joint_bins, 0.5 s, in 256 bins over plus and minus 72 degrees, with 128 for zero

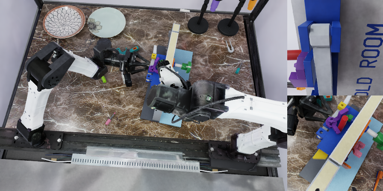R joints 86 87 92 -75 39 46, 146 -102 278, 65 18 -74, 42 -89 15, 30. L joints -38 130 66 62 59 89, 315 -25 132, -12 -99 0, -4 1 -100, 35. Camera -156 -26 926, 39 1 -92, 6 -100 2

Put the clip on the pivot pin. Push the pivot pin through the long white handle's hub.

125 115 103 127 124 156 83 131 120 117 124 125 118 75
